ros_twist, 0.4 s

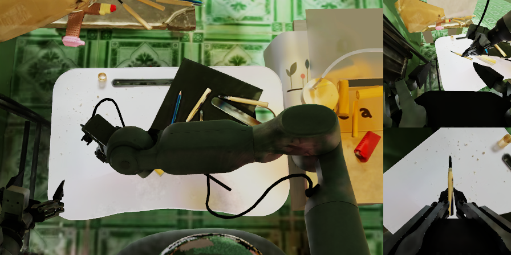R 406 232 19, 28 34 -90, 77 -64 0, 13. L 299 341 159, 78 -21 -59, -26 -97 0, 92. Camera 119 16 1220, 25 -1 -97, -4 -100 0

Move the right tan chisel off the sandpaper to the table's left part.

right_twist: {linear: {x: -0.003, y: 0.002, z: -0.001}, angular: {x: 0.00, y: 0.00, z: 0.01}}
right_gripper: {position: 0.027}
left_twist: {linear: {x: 0.000, y: 0.000, z: 0.000}, angular: {x: 0.00, y: 0.00, z: 0.00}}
left_gripper: {position: 0.092}
